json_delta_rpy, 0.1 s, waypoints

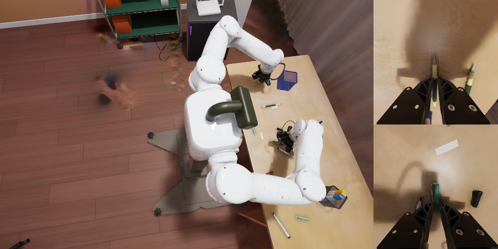R 458 -22 15, 0 -1 -100, 39 92 -1, 11. L 449 399 15, 17 4 -98, -17 99 1, 11. Camera -130 -199 1060, 4 33 -94, 99 -13 0

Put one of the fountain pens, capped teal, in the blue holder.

{"right": {"position": {"x": -7.1, "y": 2.9, "z": 35.7}, "rotation": {"roll": 9.4, "pitch": 5.9, "yaw": -6.6}, "grip": 0.00}, "left": {"position": {"x": -3.0, "y": -25.0, "z": 25.5}, "rotation": {"roll": -7.6, "pitch": 1.0, "yaw": 4.9}, "grip": 0.00}}
